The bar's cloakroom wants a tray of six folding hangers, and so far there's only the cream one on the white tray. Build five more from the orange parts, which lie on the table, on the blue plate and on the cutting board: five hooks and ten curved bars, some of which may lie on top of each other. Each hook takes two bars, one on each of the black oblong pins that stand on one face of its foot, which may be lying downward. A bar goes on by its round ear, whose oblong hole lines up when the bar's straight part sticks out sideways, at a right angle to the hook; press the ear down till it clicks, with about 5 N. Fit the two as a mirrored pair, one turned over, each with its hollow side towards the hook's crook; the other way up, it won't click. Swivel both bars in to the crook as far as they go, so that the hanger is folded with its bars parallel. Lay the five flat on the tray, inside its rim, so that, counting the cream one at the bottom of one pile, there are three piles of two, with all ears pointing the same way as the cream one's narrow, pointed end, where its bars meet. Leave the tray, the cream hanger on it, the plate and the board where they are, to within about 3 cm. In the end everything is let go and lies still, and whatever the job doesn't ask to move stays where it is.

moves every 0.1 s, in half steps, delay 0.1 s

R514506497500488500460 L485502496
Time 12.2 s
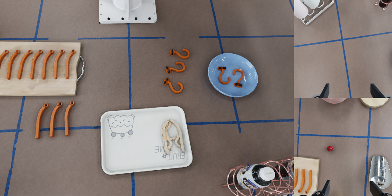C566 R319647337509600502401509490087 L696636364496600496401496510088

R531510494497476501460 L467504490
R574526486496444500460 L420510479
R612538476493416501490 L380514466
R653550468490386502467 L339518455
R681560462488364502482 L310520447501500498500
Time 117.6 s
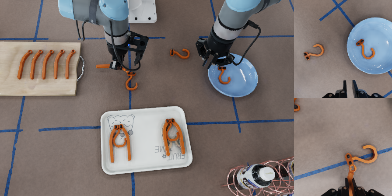C566 R484693372499600500473500404010 L563671364501600500582500443017

L508496497
L503496497
L503498497
hold
hold
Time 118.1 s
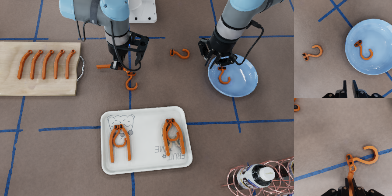C566 R485693373500600500473500404010 L565670363500600500583500444017

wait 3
R503500499
R507500499
R507504499
R507508499
R504512500
R503514499
R502518501
R500522500
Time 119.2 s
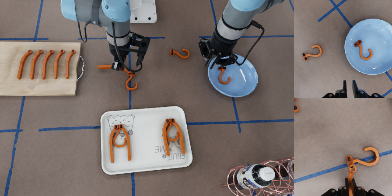C566 R485694372499600500473500404010 L565670363500600500583500444017

R500522500
R500522500
R500520500
R500520500
R500514500
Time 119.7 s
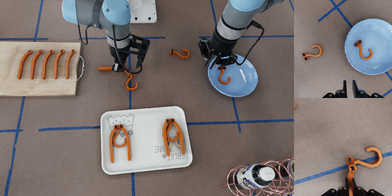C566 R485697372500600500473500404010 L565671363500600500583500444017

R500510500
R500506500
R500504500
R498504499
R497504501
R497504501
R497504501
R497504501
R497504501
R497504501
R497504501
R497504501
R497500501500500500514
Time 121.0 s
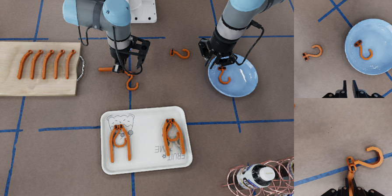C566 R486698372500600500473500404010 L565671363500600500583500444017

R497498501500500500511
R497498501500500500511
R497498501500500500511
R497480501500500500508
R497464501
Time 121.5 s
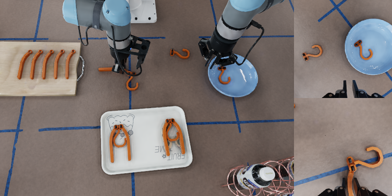C566 R486698372500600500473500404022 L565671363500600500583500444017

R473430497500510500500
R450398494500520500500
R395410486500542500500
R348430483500562500500
R311456480500576500500
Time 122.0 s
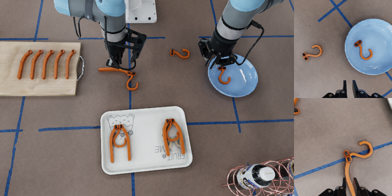C566 R480688372500600500466500406021 L565671363500600500583500444017

R286474476500586500500
R275484476500590500500
R271488476500594500500
R269490475500594500500
R267492476500594500500
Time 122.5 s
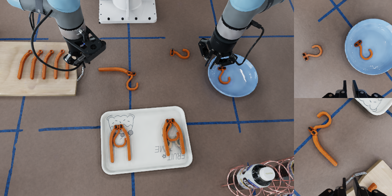C566 R449684369500600500429500429021 L565671363500600500583500444017

R267492476500594500500
R267494476500594500500
R289510479500586500500
R310528482500578500500
R364546487500556500500
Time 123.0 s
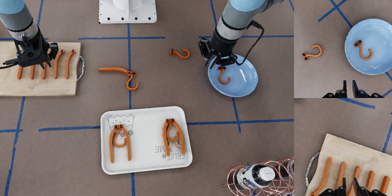C566 R415684365500600500405500470021 L565671363500600500583500444017

R413558491500536500500
R448548495500520500500
R473534497500510500500
R486520498
R494512499
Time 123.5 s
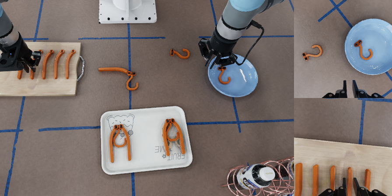C566 R402690364500600500401500489021 L565671363500600500583500444017

R496506500
R497504501
hold
hold
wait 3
R500506500 L485490500496492509527
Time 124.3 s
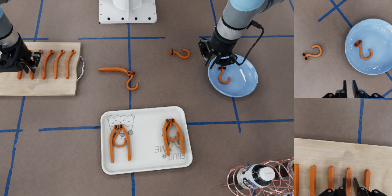C566 R401691364500600500401500490021 L565671363500600500583500444017

R500512500 L470478498491482520527
R502518501500498500500 L429450498485458550527
R503522499 L395424496478436576527
R504518500 L361398495486418605515
R504512500 L338378496496408627500
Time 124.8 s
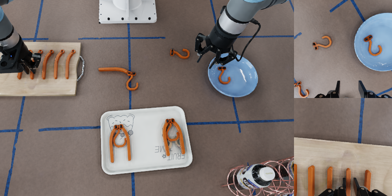C566 R401693364500600500401500489021 L557666363484598492589511456044

R503508499500498500491 L326368499517412642500
R503504499500498500491 L323362502537418653500
R503502499500498500479 L319356505560432660500
R503500499500500500479 L317350506578446668500
R503500499498500499484 L316348508596466667500
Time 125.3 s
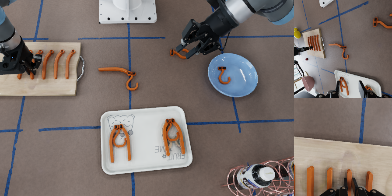C566 R401694364500600500401500489013 L533649361433571478574568495044

R502498501500500500488 L320346510607486666500
R500482500500500500490 L345366512602500644500
R500464500500500500490 L371384512591512622500
R520422500500502489490 L409414513569514588500
R537384496502504481490 L443444511545514556500
